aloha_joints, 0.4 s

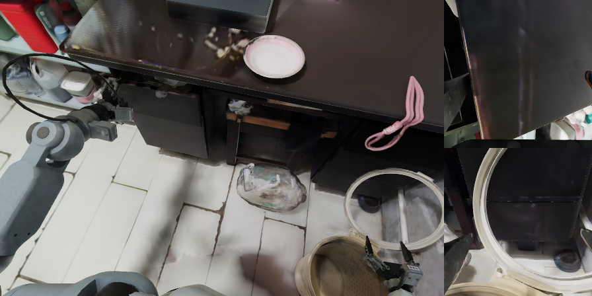R joints -105 62 54 118 30 -7 -20, 415 -345 382, 94 22 -28, 23 -97 1, 101. L joints 116 -27 -94 -113 14 7 41, 485 563 582, 88 13 -46, -45 -7 -89, 101. Camera 111 81 1195, 44 18 -88, 39 -92 0
[2.020, -0.472, -1.648, -1.978, 0.249, 0.127, 0.712, 1.00, -1.834, 1.078, 0.941, 2.060, 0.531, -0.117, -0.344, 1.00]

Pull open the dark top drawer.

[2.072, -0.680, -1.761, -2.120, 0.268, 0.050, 0.794, 1.00, -1.834, 1.078, 0.941, 2.060, 0.531, -0.117, -0.344, 1.00]
